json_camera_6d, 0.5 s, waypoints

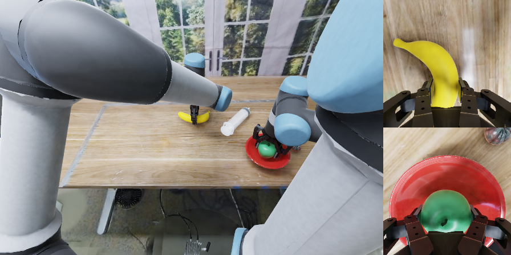R 289 85 704, 2 69 73, 76 46 -46, 62. L 16 -43 863, 1 68 73, -9 73 -68, 34. Camera 628, -2 -68 -73
{"right": {"position": [0.289, 0.085, 0.704], "rotation": [0.651, -0.559, 0.514, 0.759, 0.465, -0.456], "gripper": 0.062}, "left": {"position": [0.016, -0.043, 0.863], "rotation": [0.996, 0.057, -0.073, -0.091, 0.730, -0.678], "gripper": 0.034}}

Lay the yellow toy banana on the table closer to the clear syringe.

{"right": {"position": [0.289, 0.086, 0.704], "rotation": [0.653, -0.552, 0.519, 0.757, 0.466, -0.458], "gripper": 0.082}, "left": {"position": [0.016, -0.044, 0.863], "rotation": [0.996, 0.058, -0.073, -0.092, 0.730, -0.677], "gripper": 0.054}}
